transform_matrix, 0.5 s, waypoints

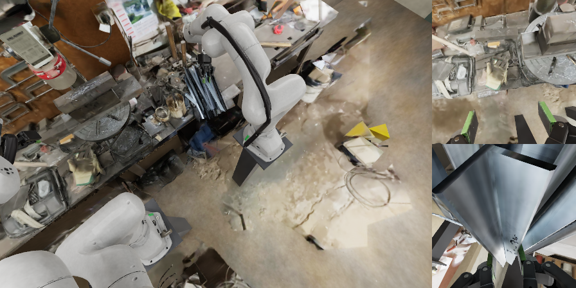R 511 -413 73, -57 45 -69, -17 -88 -44, 35. L 351 405 588, 48 1 -88, -3 -100 -3, 88. Camera -186 79 1179, 27 -22 -94, -64 -77 0
right matrix: 0.806 -0.167 -0.568 0.511 0.138 -0.880 0.455 -0.413 -0.576 -0.445 -0.686 0.073; gripper: 0.035
left matrix: 0.878 -0.033 0.478 0.351 -0.041 -0.999 0.007 0.405 0.477 -0.026 -0.878 0.588; gripper: 0.088

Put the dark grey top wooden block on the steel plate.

right matrix: 0.803 -0.174 -0.570 0.514 0.133 -0.880 0.456 -0.416 -0.581 -0.442 -0.684 0.073; gripper: 0.047
